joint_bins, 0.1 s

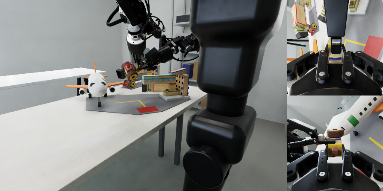R joints 44 -31 18 101 -73 3 -6, 367 19 207, 45 81 -37, 43 -56 -71, 32. L joints -92 34 19 -111 130 -22 5, 367 31 213, 43 -56 -71, -78 17 -61, 31. Camera -131 587 296, 62 -73 -29, -77 -64 0

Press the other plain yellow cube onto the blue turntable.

128 119 129 136 129 130 129 215 128 128 128 128 128 128 128 0
